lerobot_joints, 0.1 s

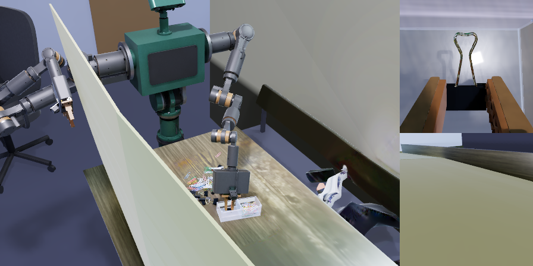R joints 158 -18 76 152 87 -106 -22, 269 -496 380, 77 2 -64, -64 2 -77, 72. L joints -129 -128 114 -41 14 65 -27, 629 -26 34, 38 -27 -88, -30 -94 16, 18. Camera 1501 -622 1108, -73 39 -56, 47 88 0
{"right_j1.pos": 158.2, "right_j2.pos": -18.0, "right_j3.pos": 76.1, "right_j4.pos": 151.6, "right_j5.pos": 86.7, "right_j6.pos": -106.2, "right_j7.pos": -22.4, "right_grip.pos": 100, "left_j1.pos": -129.0, "left_j2.pos": -128.1, "left_j3.pos": 113.6, "left_j4.pos": -40.8, "left_j5.pos": 14.4, "left_j6.pos": 64.7, "left_j7.pos": -27.4, "left_grip.pos": 25}

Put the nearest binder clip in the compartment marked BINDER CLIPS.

{"right_j1.pos": 158.2, "right_j2.pos": -18.0, "right_j3.pos": 76.1, "right_j4.pos": 151.6, "right_j5.pos": 86.7, "right_j6.pos": -106.2, "right_j7.pos": -22.4, "right_grip.pos": 99, "left_j1.pos": -128.4, "left_j2.pos": -128.1, "left_j3.pos": 114.0, "left_j4.pos": -41.7, "left_j5.pos": 14.7, "left_j6.pos": 64.7, "left_j7.pos": -27.0, "left_grip.pos": 20}
